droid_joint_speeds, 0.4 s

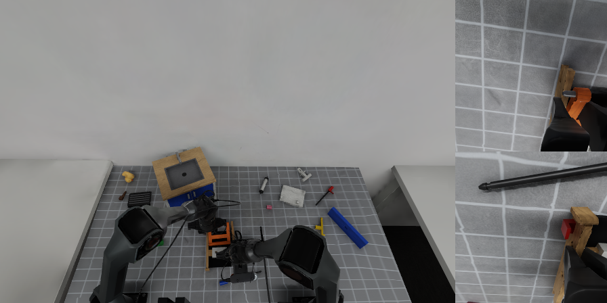R joints 61 110 -43 -35 20 -94, 186 -55 26, 25 3 -97, -11 99 0, 8. L joints -43 121 -68 1 43 -53, 268 50 38, -1 -1 -100, 10 -100 1, 19. Camera -78 -27 965, 63 1 -78, 1 -100 0

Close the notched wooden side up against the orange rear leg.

[0.01, 0.01, -0.03, 0.03, 0.02, -0.01, 0.98, -0.02, 0.02, -0.03, 0.05, 0.05, -0.03, 0.87]
